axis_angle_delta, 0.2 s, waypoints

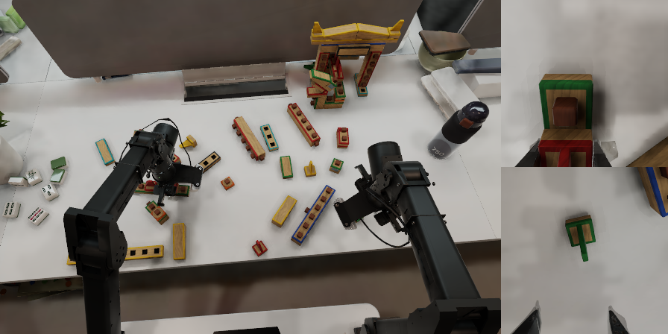R 309 -341 134, 15 -15 -98, 93 34 9, 44. L 438 193 33, 0 0 -100, -99 15 0, 31. Camera 39 -28 903, 46 -1 -89, -7 -100 -2

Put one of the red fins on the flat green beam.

right position: 0.0 0.0 0.0; rotation: 0.37 -0.88 -0.29 0.5; gripper: 4.5
left position: 0.0 0.1 -0.2; rotation: -0.57 0.82 0.06 0.5; gripper: 4.9
